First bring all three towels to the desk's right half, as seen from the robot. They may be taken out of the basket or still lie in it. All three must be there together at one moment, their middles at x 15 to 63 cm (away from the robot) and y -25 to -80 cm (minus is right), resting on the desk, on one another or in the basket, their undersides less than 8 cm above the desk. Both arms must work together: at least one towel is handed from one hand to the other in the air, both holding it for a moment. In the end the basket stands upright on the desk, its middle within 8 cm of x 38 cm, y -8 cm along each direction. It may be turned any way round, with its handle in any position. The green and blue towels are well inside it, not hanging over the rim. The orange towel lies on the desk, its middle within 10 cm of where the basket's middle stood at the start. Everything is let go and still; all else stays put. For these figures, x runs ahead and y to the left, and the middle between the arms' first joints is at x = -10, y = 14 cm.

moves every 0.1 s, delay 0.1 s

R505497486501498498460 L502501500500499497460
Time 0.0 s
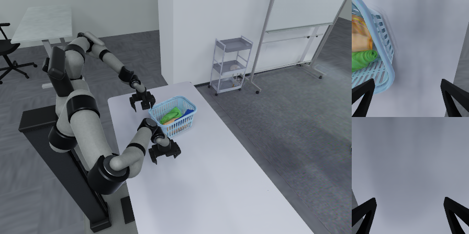C543 R486700391501600500593499537089e455611320 L452690472500600498406499466090e381603505

R509496472503497496460 L504502498500499494460
R514495462503497494471 L504503497499498494470
R509498475501499496491 L502503498499498496491e501494497
R508497475501498496500 L503502499500498496500e501492496
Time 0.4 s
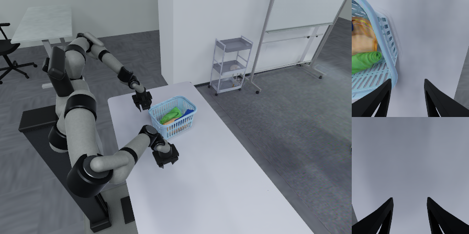C543 R489698383506600504591493541044e448605316 L453690472505600498406504465044e380604506

R510496472504496495500e474477494 L507500500501499494500
R513495461503497494500e468474494 L509500496500500492500
R514494474501500495500 L504501494499500495500
R515490479502498494500 L502503495499499496500e501495497
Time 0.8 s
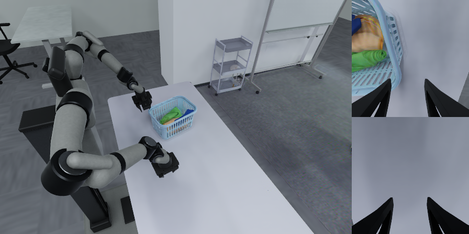C543 R491697371511599508588487545044e437596313 L454691472513599499409511461045e380602505

R511494473503496495500 L505502498500498494500e501493496
R515494460503498494500 L507501499500499493500
R510498471501500496500 L507499495500501494500
R508498475501498496500 L503502495499499495500
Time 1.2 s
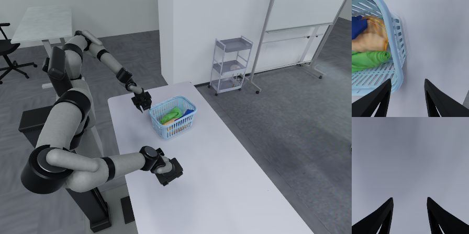C543 R496694361517598514585478548044e429592312 L455691473520598499411518458045e379601504

R511496472503496495500 L503504494499499495500
R514495460503497494500 L503505496499498494500e502496497
R510497471501499496500 L502502497499499496500e502492496
R507498476501498497500 L506499499500499495500
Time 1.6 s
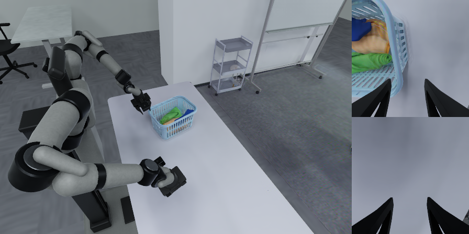C543 R500691350524595518581470551044e425589312 L455694471525597499414522454045e379601504

R509496472503496496500 L510498496500500492500
R513495461502497494500 L507502495500499493500
R508498472501499496500 L502503494499500496500
R507499478502498497500 L502502495499500496500e503496497
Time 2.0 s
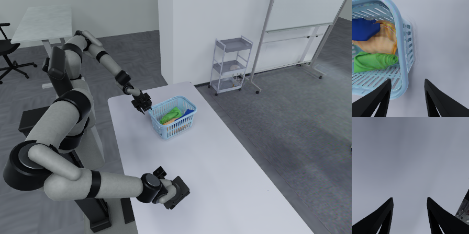C543 R504689340529593523576463554044e423588312 L457693472533594500417529453045e379601504

R510497472503496496500 L505502495499499494500e504495497
R512496464502496495500 L507501499500498493500
R506499477501497497500 L508499496500500494500
R505500484502498498500 L503501495499500497500
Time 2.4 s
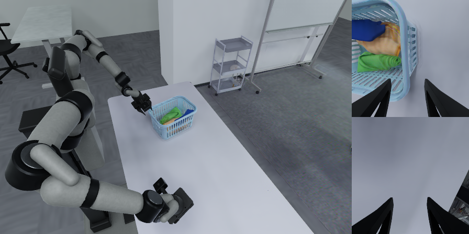C543 R507687329533590527571457556044e424589312 L459694472540592501421535451045e379600503

R506500485502498498500 L501503495499500497500
R507500482501498497500 L502502495499500496500
R504501489501498498500 L501502495499500497500e505496498
R503502492501498499500 L501502495e506495497
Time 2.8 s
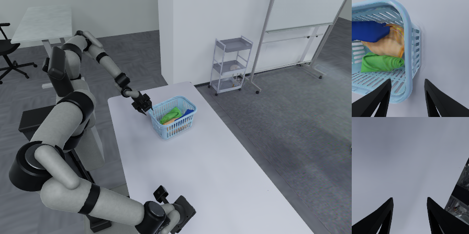C543 R509686322536588530568453556044e426589312 L459695471543590501423538449045e380601503

R503501493 L505499498500500497500
R503502494501499499500 L507497497500501496500
R503502496 L503500496
R502503496 L503500496
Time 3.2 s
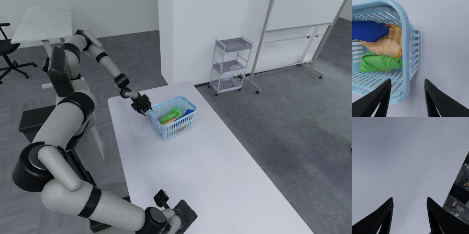C543 R510685320537587532566451557044e427590312 L459695471545589501424539448045e380600503

R502502496501498500500 L502500497500500498500
R502502496 L502500498
R501502497 Le504496498
R501502499 Le504495497
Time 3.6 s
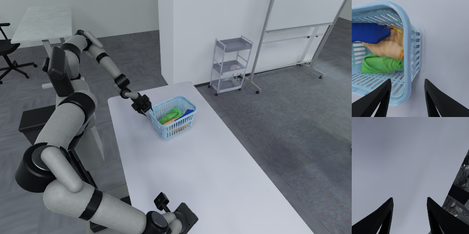C543 R511685318537587533565450557044e428590312 L460695471546589501424540449045e381600503

R501502500 L501499501
R501503500 L502499501
R500503501
R501503501
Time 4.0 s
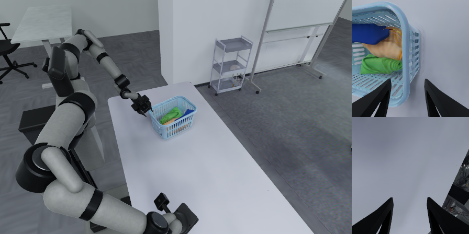C543 R511685317537587533565450557044e429590312 L460695470546589501424540449045e382599502

R500502501
hold
hold
hold
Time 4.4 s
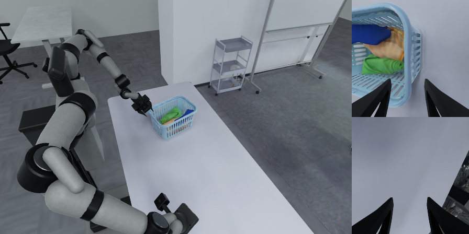C543 R511686317537587533565450557044e429591312 L460695470547588501424541449045e382599502

hold
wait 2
L507513500
L514526500
L511525497
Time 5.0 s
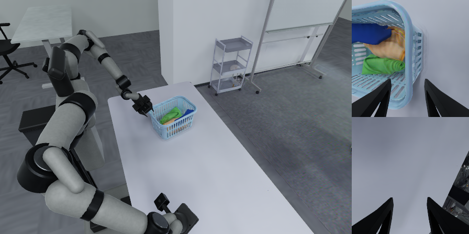C543 R511686317537587533565450557044e429591312 L462698471547588502425541449045e384601503

L511522494
L514524497
L516527499
L512526497
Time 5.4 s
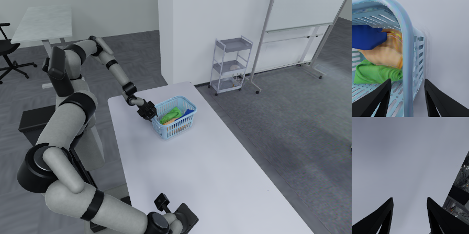C543 R511686317537587533565450557044e429591312 L467708471546589502425541449045e393609504

L509516497e506521503
L505506497499501499460e499513503
L499502499500501500460
L496502502500500501471
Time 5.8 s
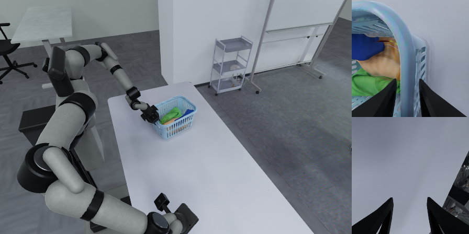C543 R511686317537587533565450557044e429591312 L471713469548588500425541449021e397615504

L497501502501500501489
L498501503501500501490
L498501503501500501490
L499491503
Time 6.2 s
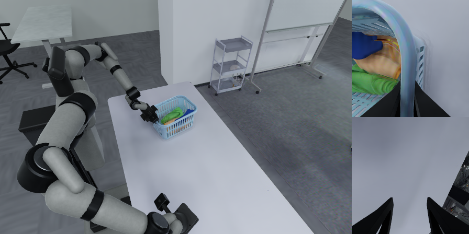C543 R511686317537587533565450557044e429591312 L471713469548588500425541449012e396615505

L499481503
L501475502
L506470503
L506479503
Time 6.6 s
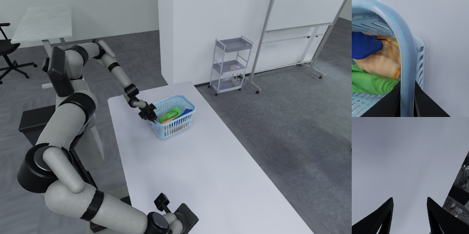C543 R511686317537587533565450557044e429591312 L468709469545590499423538449012e394612505

L506489503
L505495502
L505495501e498502501
L506495502
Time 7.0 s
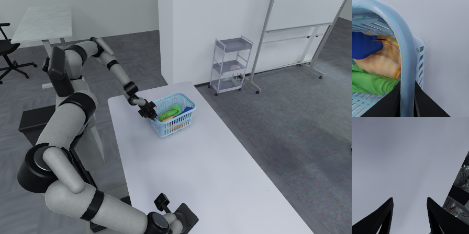C543 R511686317537587533565450557044e429591312 L468706469545589499423538449012e393610504

L505495501
L504496501
L504496501
L503497501
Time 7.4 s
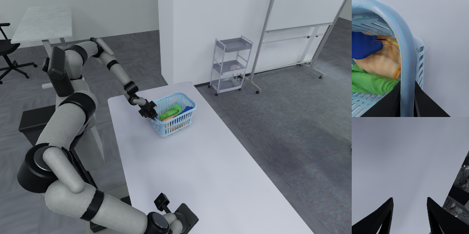C543 R511686317537587533565450557044e429591312 L469705469545589500423539449012e392610505

L501498500
hold
hold
hold
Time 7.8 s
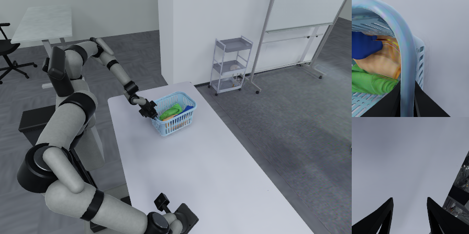C543 R511686317537587533565450557044e429591312 L469705469546589500424540449012e393610505

L505500489
L510500478
L515501466499506500490
L516501459498512500490
L515501462499514500490
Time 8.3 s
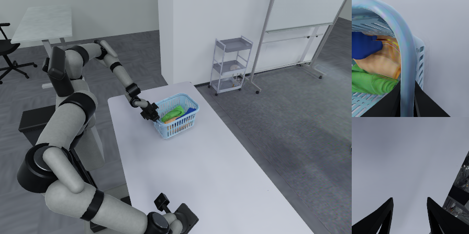C543 R511686317537587533565450557044e429591312 L472704463546589500423540450012e397613504

L515501465500514500490e520510494
L514502463500515500490e521510493
L514502462499514500490
L514501461499514501490
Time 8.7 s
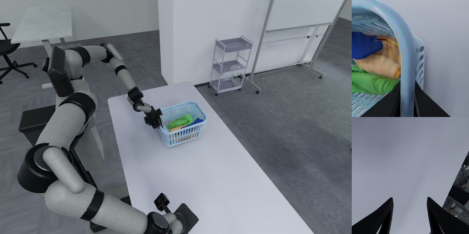C543 R511686317537587533565450557044e429591312 L479704448545589490414540468012e407616501

L514501461499515500490
L514500460499515500490
L513500460499515500490
L514500460499515500490
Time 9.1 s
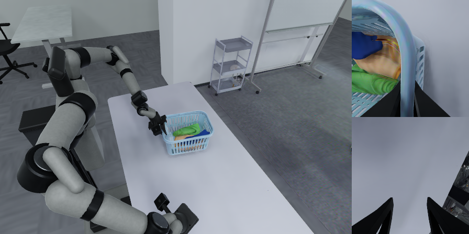C543 R511686317537587533565450557044e429591312 L485705435542589482410540484012e416618497

L514501460499515500490
L513501460499515501490
L513500459499516500490
L514498459499515500490
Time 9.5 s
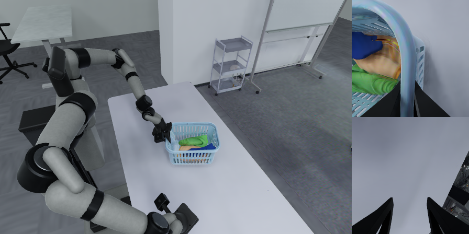C543 R511686317537587533565450557044e429591312 L491705421537589474408539502012e424619490

L514498460499515500490
L514498459499515500490
L514498459499515500490
L513498458499515500490
